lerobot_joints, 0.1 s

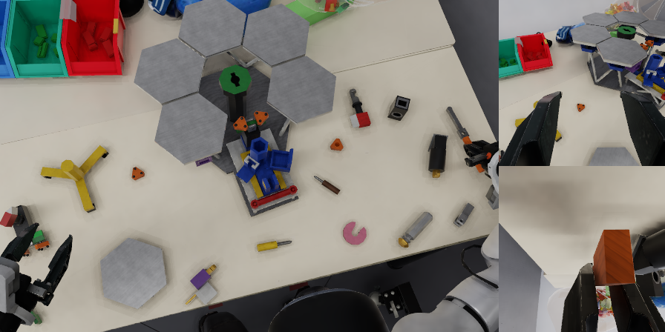R joints -56 -75 102 62 -74 -3 -47, 313 -409 38, 66 9 -75, -12 99 1, 10. L joints -2 70 60 -5 -42 57 -71, 254 302 266, 82 -51 -26, -52 -85 1, 46. Camera 83 70 929, 30 -7 -95, -22 -98 0
{"right_j1.pos": -56.4, "right_j2.pos": -74.8, "right_j3.pos": 102.2, "right_j4.pos": 62.4, "right_j5.pos": -74.4, "right_j6.pos": -3.4, "right_j7.pos": -47.4, "right_grip.pos": 12, "left_j1.pos": -1.9, "left_j2.pos": 70.5, "left_j3.pos": 60.0, "left_j4.pos": -4.6, "left_j5.pos": -42.2, "left_j6.pos": 57.0, "left_j7.pos": -70.7, "left_grip.pos": 56}

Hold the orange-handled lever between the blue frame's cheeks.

{"right_j1.pos": -55.5, "right_j2.pos": -75.8, "right_j3.pos": 99.5, "right_j4.pos": 59.1, "right_j5.pos": -72.5, "right_j6.pos": -2.2, "right_j7.pos": -44.3, "right_grip.pos": 0, "left_j1.pos": -1.9, "left_j2.pos": 70.5, "left_j3.pos": 60.0, "left_j4.pos": -4.6, "left_j5.pos": -42.2, "left_j6.pos": 57.0, "left_j7.pos": -70.7, "left_grip.pos": 56}
